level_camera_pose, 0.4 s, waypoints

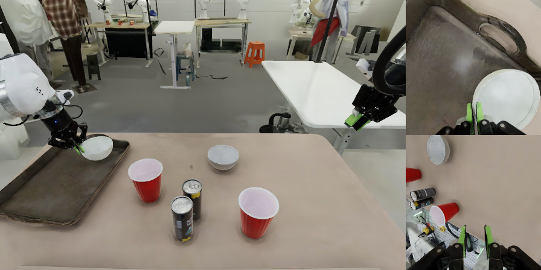R 414 317 543, -53 84 -9, 83 54 13, 30. L -429 499 655, 21 97 12, 84 -24 49, 4. Camera 569, 0 55 83, 100 -1 0
R604579386447584491583554513030 L393625414521597512584476549004

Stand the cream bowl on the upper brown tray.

L393626414521597513584475548030
